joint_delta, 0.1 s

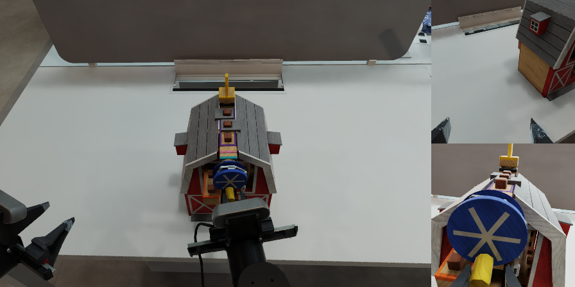R joints 68 89 37 53 58 -4, 279 -10 216, 99 17 0, 17 -98 5, 25. L joints 34 39 33 -28 58 31, 245 296 216, 84 -45 -30, -47 -88 0, 60. Camera -1 -1 701, 64 4 -77, 2 -100 -3

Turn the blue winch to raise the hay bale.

R494489498506514432499 L500500500500500500501
